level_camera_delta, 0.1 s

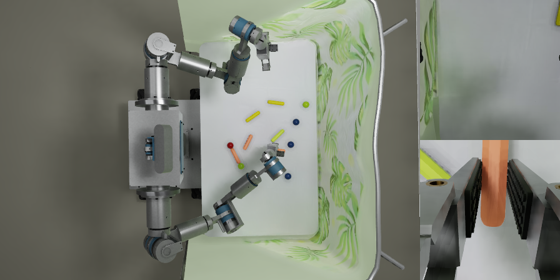R 374 1922 -51, 30 95 5, -12 9 -99, 18. L 289 1658 363, 28 96 2, 4 2 -100, 92. Camera 1991, 2 100 0, 100 -2 0

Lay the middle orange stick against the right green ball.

R499503499500500500493 L500500500500500500500
